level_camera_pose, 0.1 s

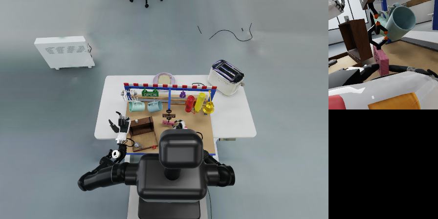R 67 1223 596, -92 2 40, 40 17 90, 12, tips -43 124 186, -51 167 198, -51 123 149, -71 125 142, -93 128 136. L -318 1014 545, -63 -67 39, 49 5 87, 62, tips -1 123 174, 1 206 183, 17 140 131, 32 150 122, 53 158 115. Camera 1299, 0 86 51, 100 0 0
R517806399408502540540517590012t500500500i500500500m500500500r500500500l500500500 L420754386437433539549505587062t500500500i500500500m500500500r500500500l500500500

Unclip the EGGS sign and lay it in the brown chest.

R517805399407504537537514592000 L420754386437433539549505587067
